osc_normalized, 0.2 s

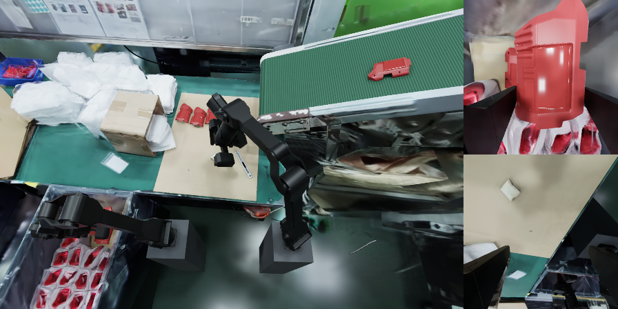R 272 60 169, -10 38 -92, -98 -21 2, 86. L 43 547 -64, 26 -6 -96, -8 -100 4, 67. Camera -168 -30 934, 49 3 -87, 3 -100 -2

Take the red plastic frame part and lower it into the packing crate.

[0.000, 0.000, 0.000, 0.000, 0.000, 0.000, -1.00, -0.003, -0.017, -0.037, 0.004, 0.000, 0.000, -0.10]
